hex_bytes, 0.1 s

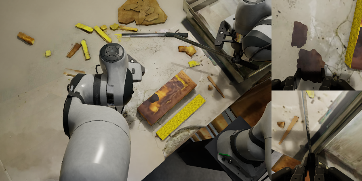R 443 806 403, 27 96 -10, 37 0 93, 17. L -66 849 277, 0 100 2, 75 1 -66, 45. Camera 943, 0 95 31, 100 0 0

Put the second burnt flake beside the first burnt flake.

800800800800800800FFF7E577D8368008008008DA
